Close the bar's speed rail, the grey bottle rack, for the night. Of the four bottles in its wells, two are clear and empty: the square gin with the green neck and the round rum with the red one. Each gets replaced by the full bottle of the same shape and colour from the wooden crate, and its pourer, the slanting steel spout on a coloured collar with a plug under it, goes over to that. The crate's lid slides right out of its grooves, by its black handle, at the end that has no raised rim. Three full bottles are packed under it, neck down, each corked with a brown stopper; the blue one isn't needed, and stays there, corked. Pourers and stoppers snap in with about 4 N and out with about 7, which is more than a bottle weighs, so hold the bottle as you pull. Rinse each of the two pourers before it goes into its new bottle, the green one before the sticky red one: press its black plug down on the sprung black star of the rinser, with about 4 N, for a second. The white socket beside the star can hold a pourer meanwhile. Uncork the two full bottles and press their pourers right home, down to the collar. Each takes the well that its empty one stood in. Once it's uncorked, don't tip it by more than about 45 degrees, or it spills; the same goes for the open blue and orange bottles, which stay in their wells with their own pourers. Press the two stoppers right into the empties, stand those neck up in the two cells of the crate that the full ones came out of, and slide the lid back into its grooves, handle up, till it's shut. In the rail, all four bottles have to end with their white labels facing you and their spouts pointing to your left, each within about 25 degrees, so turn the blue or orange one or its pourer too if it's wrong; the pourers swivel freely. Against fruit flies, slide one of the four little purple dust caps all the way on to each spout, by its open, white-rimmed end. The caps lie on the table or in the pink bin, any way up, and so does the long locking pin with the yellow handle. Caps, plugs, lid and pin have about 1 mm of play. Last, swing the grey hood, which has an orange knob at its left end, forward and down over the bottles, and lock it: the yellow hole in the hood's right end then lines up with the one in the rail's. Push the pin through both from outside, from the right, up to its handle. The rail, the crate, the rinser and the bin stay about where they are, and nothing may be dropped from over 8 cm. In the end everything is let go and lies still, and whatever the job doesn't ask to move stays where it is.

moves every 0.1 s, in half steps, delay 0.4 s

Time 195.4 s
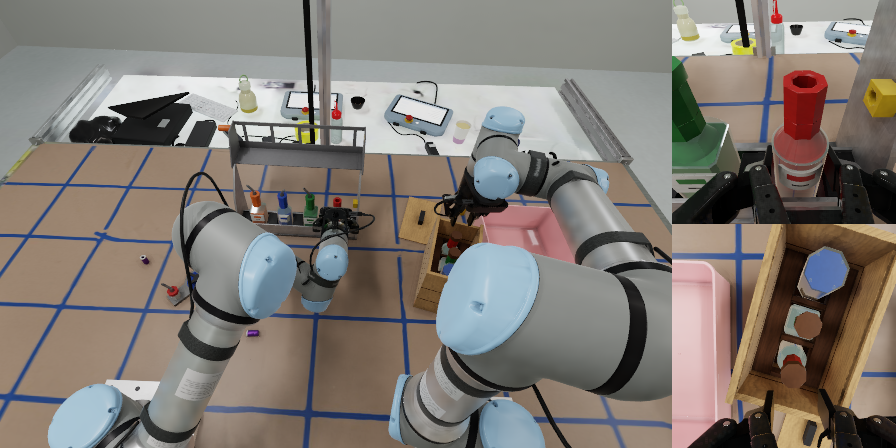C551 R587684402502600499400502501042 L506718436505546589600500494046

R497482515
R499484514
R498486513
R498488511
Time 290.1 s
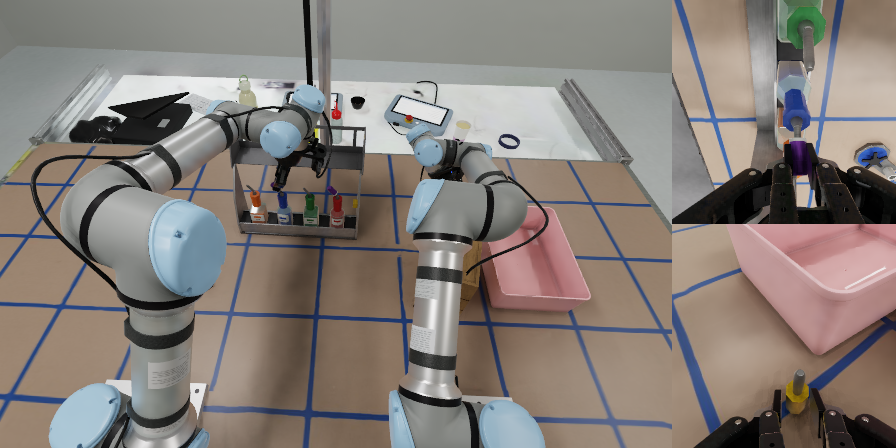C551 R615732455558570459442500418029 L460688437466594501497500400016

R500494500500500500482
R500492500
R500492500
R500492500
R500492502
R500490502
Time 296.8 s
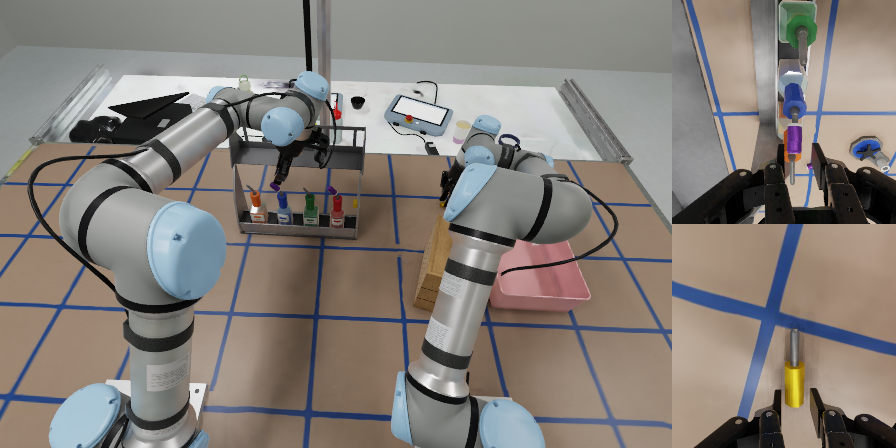C551 R600732464488599496526499403028 L462680437465594501497500400028

R496484501513500461500
R494484501511500461500
R496486501510500468500
R494486499510500468500
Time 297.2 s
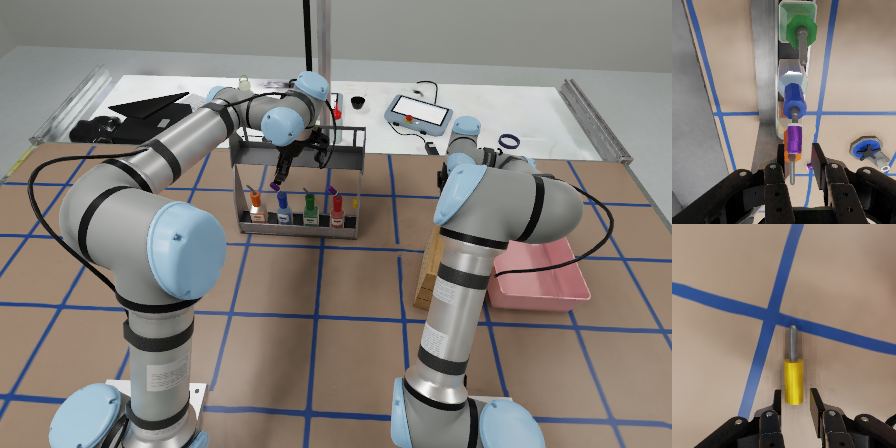C551 R599731464507600501525499403028 L462680437465594501497500400028

R496486499510500468500
R496486499510500466500
R496486499509500470500
R496486499510500468500
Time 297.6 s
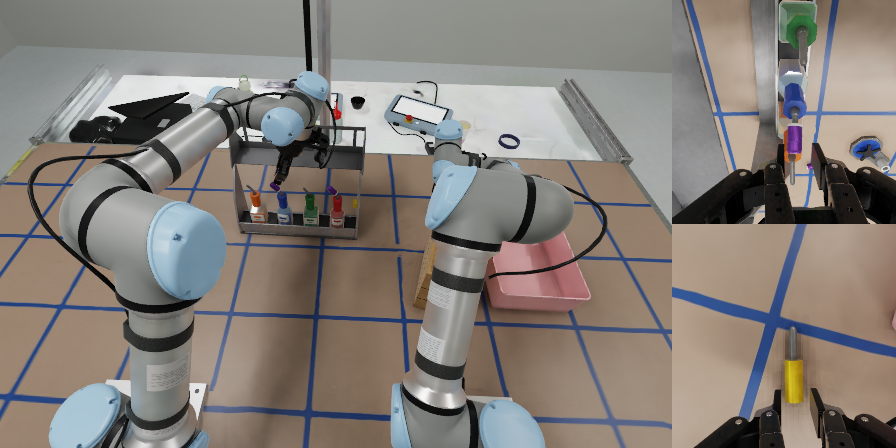C551 R599730464522597505525499403028 L462680437465594502497500400028

R494488499510500468500
R494490499510500466500
R494494499507500472500
R496494499507500474500
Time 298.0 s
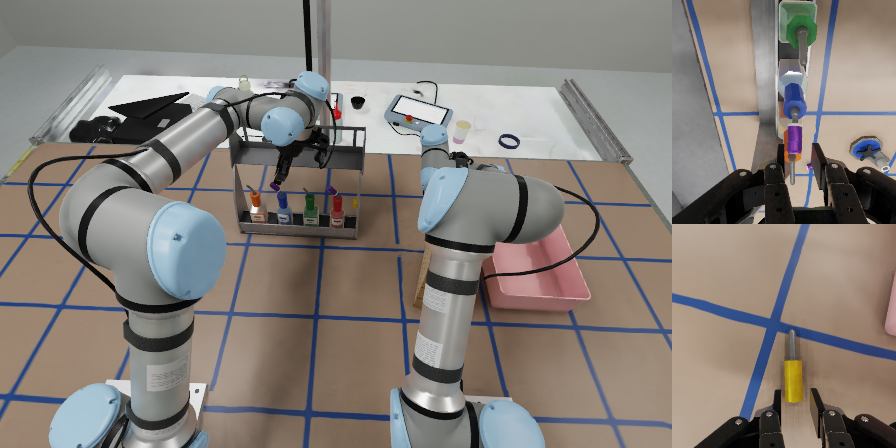C551 R599729464535593509525500403028 L462680437465594502497500400028

R496494499507500474500
R496496499507500480500
R496496499503498485500
R498498498502498491500
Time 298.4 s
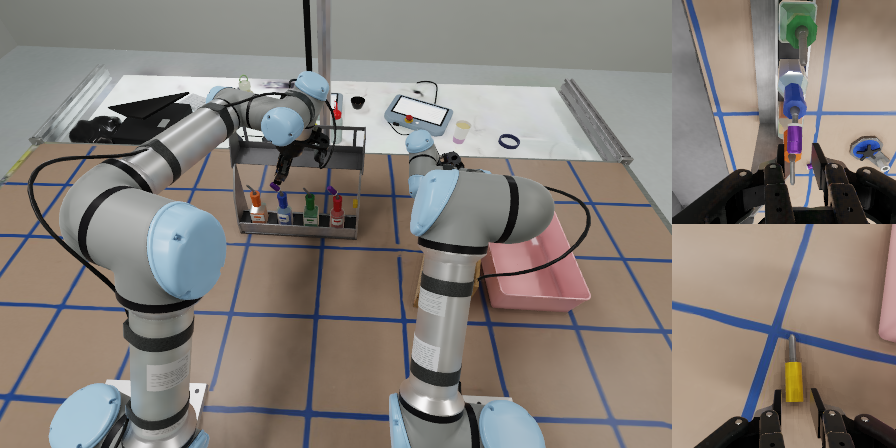C551 R599728464546588512525500403028 L462680437465594502497500400028

hold
hold
hold
hold
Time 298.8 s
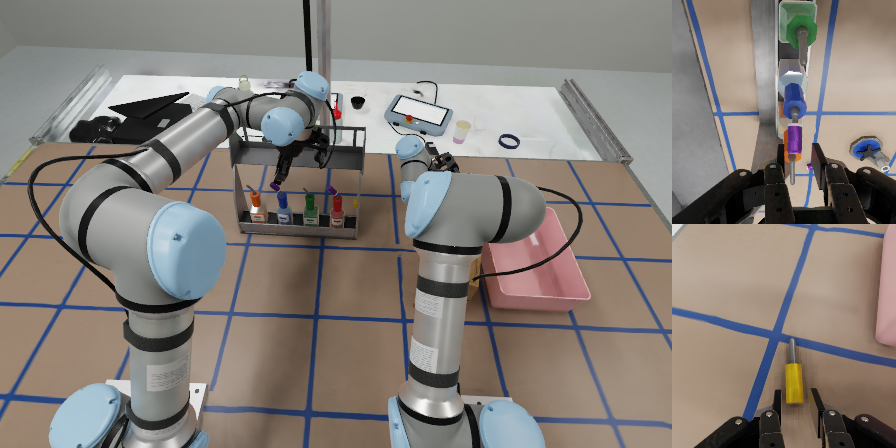C551 R598728464554583514525500403028 L462680437465594502497500400028

hold
hold
hold
hold
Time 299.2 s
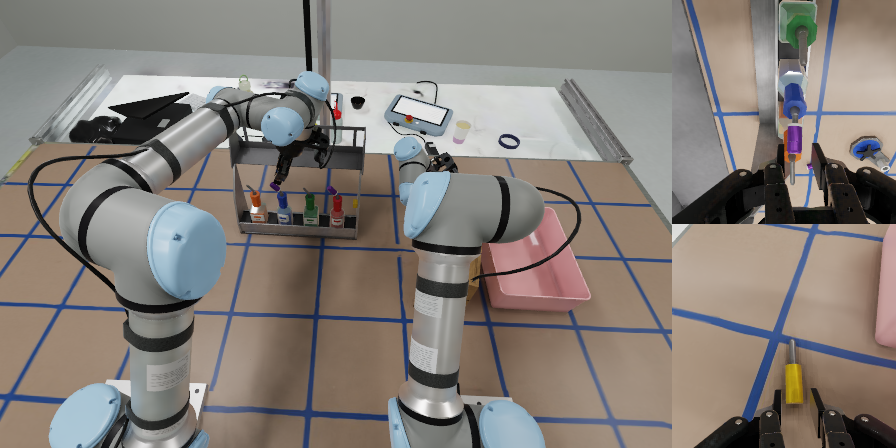C551 R598728464556582515526500403028 L462680437465594502497500400028

L492500501501496496500
L474500503504486487500
L446500506507470472500
L416494509512452457500
L390488512517436440500
L372478512523424429500
L362464511528418420500
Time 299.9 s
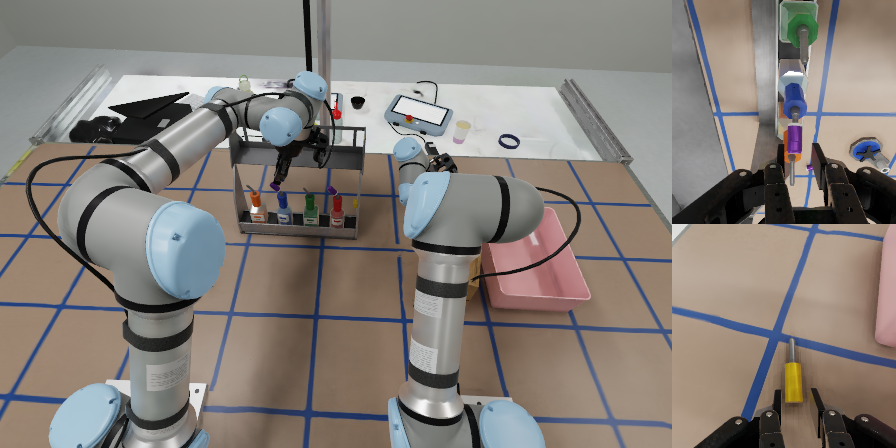C551 R598728463556582515526500403028 L462680437466594501497501400028

L359452508533416417500
L365442505534420420500
L378438500535428426500
L398440497531440439500
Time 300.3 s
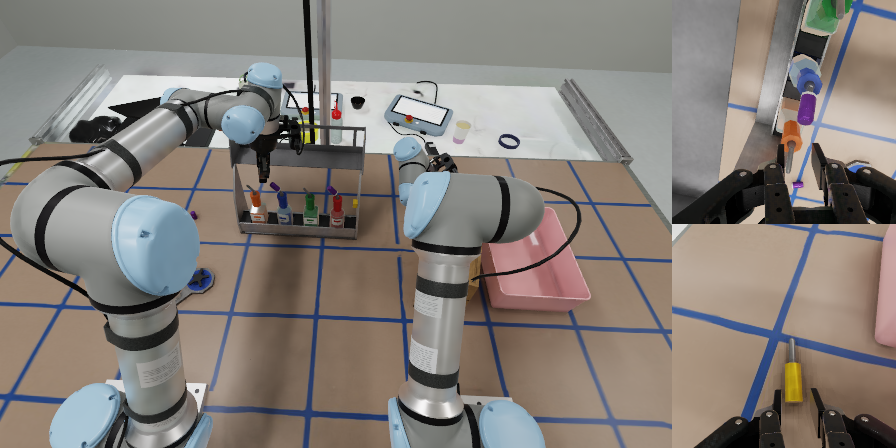C551 R598728463556582515526500403028 L449679438489599502523505403028

L424452496524456453500
L450466495517472470500
L471480497509484482500
L484488499504492491500
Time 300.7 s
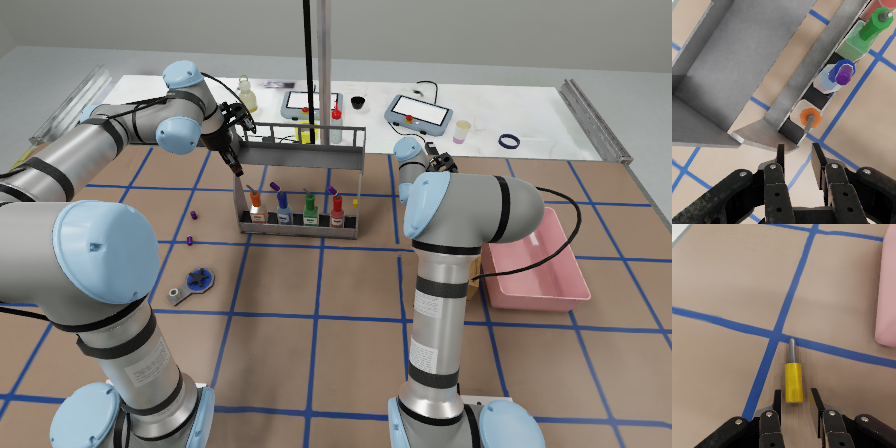C551 R598728463556582515526500403028 L434674439516598515553504415028

L492494499503496495500
L496496499
hold
hold
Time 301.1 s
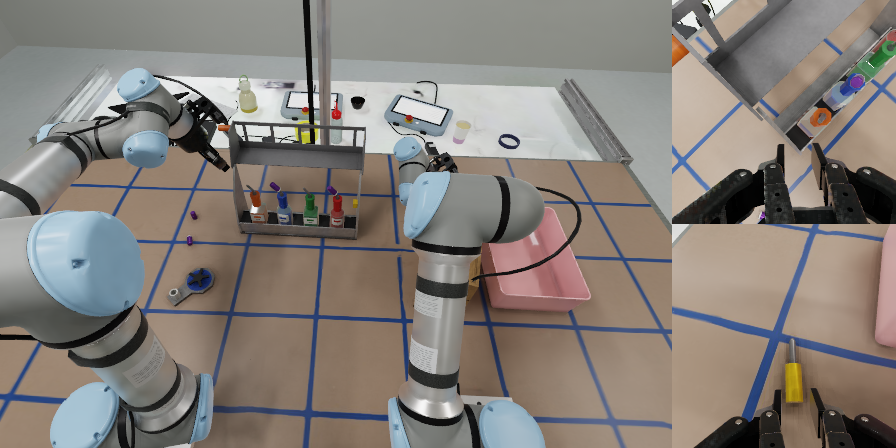C551 R598728463556582515526500403028 L425669439530591528568500426028

L480524512
L431590535
L362680556498502502500
L371672550
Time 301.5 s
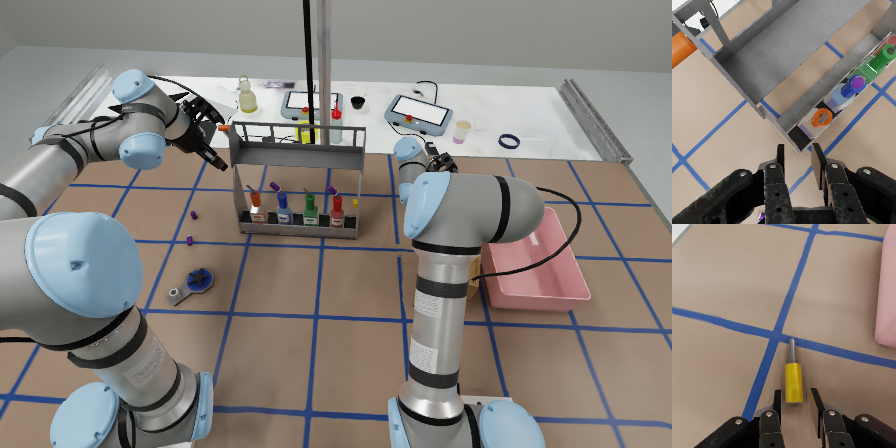C551 R598728463556582515526500403028 L425668439531591529568500427028

L324736549
L363684531
L332728517
L373674507
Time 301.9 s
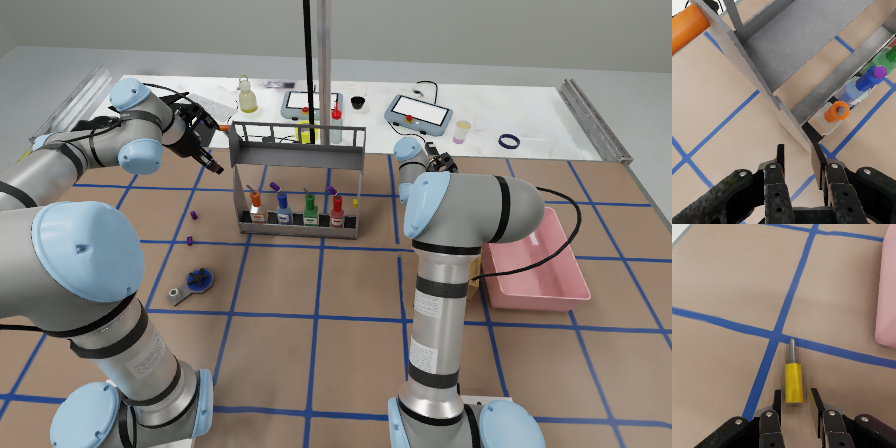C551 R598728463556582515526500403028 L417677442531590530569501427028

L362692493
L383666485
L414626485
L445584488
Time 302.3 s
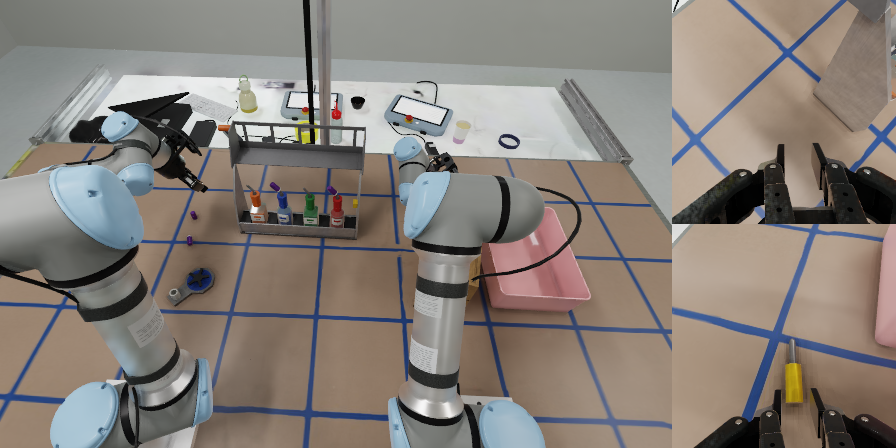C551 R598728463556582515526500403028 L401698447530591529568501427028

L470548491
L485526497
L496514499
L502504500
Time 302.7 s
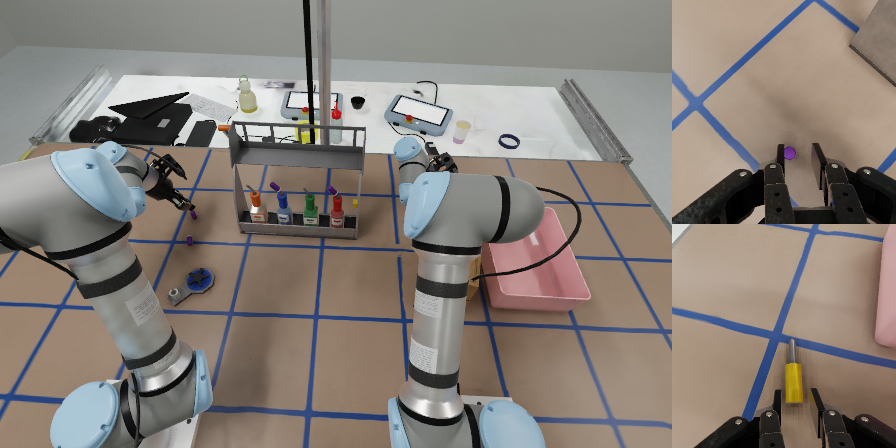C551 R598728463556582515526500403028 L384721446530591529568501427028

L504496501
L506492501
L506492501
L504492501
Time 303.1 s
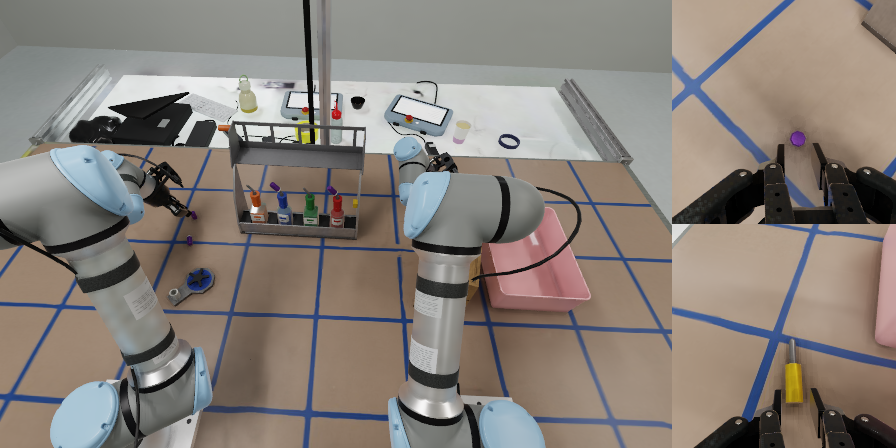C551 R598728463556582515526500403028 L381726445530591529568501427028

L502492502
L500492502
L498496502
hold
